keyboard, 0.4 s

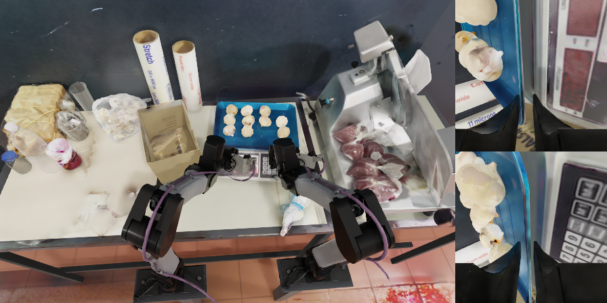R 156 830 551, 10 56 83, -4 83 -56, 14. L -29 832 557, 39 54 74, -6 82 -57, 14. Camera 939, -1 84 55, 100 1 0

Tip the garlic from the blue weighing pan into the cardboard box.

R> x1 L> x2
